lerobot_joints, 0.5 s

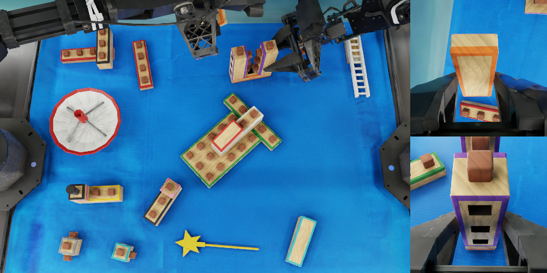R joints -59 21 36 88 56 -140, 240 -125 51, -18 84 -51, 98 21 -2, 31. L joints 23 19 -10 18 64 6, 254 16 175, 37 -16 -91, -92 -22 -33, 31. Camera -174 -5 791, 30 2 -95, 2 -100 -2
{"right_j1.pos": -59.3, "right_j2.pos": 21.0, "right_j3.pos": 36.4, "right_j4.pos": 87.8, "right_j5.pos": 55.7, "right_j6.pos": -140.4, "right_grip.pos": 44, "left_j1.pos": 23.1, "left_j2.pos": 19.4, "left_j3.pos": -9.5, "left_j4.pos": 17.9, "left_j5.pos": 63.6, "left_j6.pos": 6.1, "left_grip.pos": 44}

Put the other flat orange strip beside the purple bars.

{"right_j1.pos": -59.3, "right_j2.pos": 21.0, "right_j3.pos": 36.4, "right_j4.pos": 87.8, "right_j5.pos": 55.7, "right_j6.pos": -140.4, "right_grip.pos": 0, "left_j1.pos": 23.7, "left_j2.pos": 20.7, "left_j3.pos": -14.2, "left_j4.pos": 14.3, "left_j5.pos": 64.7, "left_j6.pos": -14.0, "left_grip.pos": 0}
